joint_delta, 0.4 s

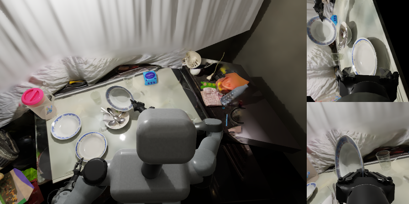R joints -8 59 -65 93 81 18 26, 580 131 195, 75 62 -24, 54 -77 -34, 6. L joints 151 -60 -59 -116 55 -9 -20, 139 429 121, 82 -6 -57, -57 4 -82, 88. Camera -142 9 1372, 51 -3 -86, -2 -100 3

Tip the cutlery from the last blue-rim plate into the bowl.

R496499503499507507503494 L500500500500500500500501
